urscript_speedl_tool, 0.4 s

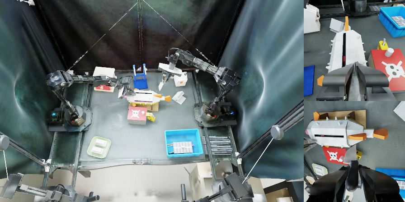R 95 1073 817, -31 93 -21, 95 29 -15, 13. L -104 1196 800, 83 54 -11, -12 -1 -99, 0. Camera 1340, 1 85 53, 100 -1 0

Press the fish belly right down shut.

speedl(in_tool([0.000, -0.005, 0.007, 0.00, 0.00, 0.00]), a=5) # right
rq_move(255) # right
speedl(in_tool([0.000, -0.004, 0.000, 0.01, 0.00, 0.00]), a=5) # left
rq_move(255) # left
